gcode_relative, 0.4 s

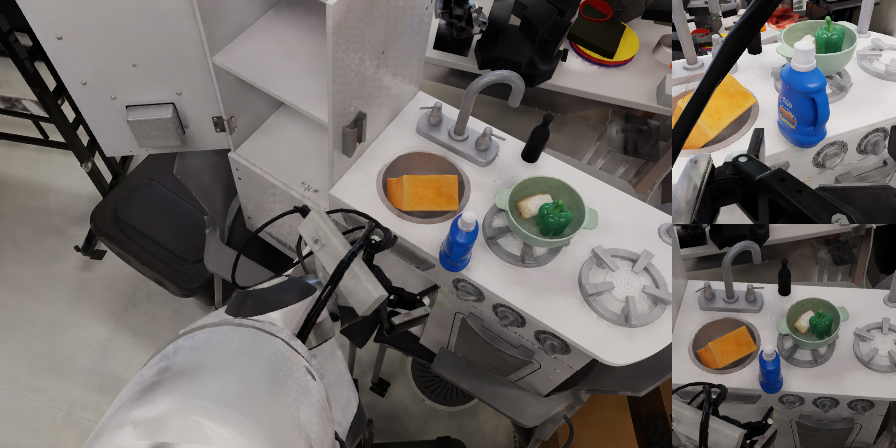R 547 -189 367, 50 -79 -35, -85 -53 0, 88. Camera 199 -70 1064, 51 -1 -86, -2 -100 0

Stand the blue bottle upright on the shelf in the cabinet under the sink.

G91 G1 X7.2 Y-9.9 Z-8.4 A-0.7 B0.2 C0.7 S88.2
